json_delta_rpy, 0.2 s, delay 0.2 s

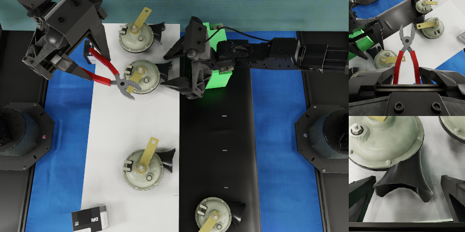R 132 20 205, 8 86 -50, 100 -9 0, 67. L 67 145 350, -30 -41 -86, -83 56 2, 47. Camera -166 -4 811, 28 0 -96, 1 -100 0

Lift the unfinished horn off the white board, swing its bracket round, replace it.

{"right": {"position": {"x": 0.3, "y": 1.3, "z": 0.0}, "rotation": {"roll": 0.0, "pitch": -0.1, "yaw": 0.2}, "grip": 0.19}, "left": {"grip": 0.65}}
